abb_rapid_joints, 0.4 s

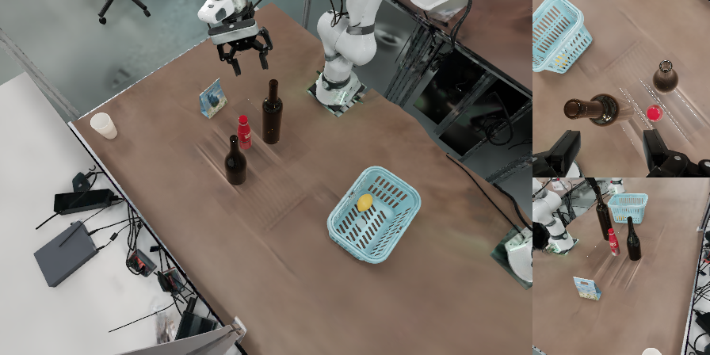R joints -3 -17 -11 -105 18 84 -62, 445 -20 491, 1 37 -93, 77 -59 -23, 65. Camera 867 509 1268, -26 -29 -92, -74 67 0
MoveAbsJ [-3.0,-16.9,-10.6,-104.9,17.7,84.5,-61.6], vmax, fine, tool0;
g_MoveTo 65.0;

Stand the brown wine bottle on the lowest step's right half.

MoveAbsJ [-3.0,-23.3,6.4,-106.7,2.7,84.3,-31.3], vmax, fine, tool0;
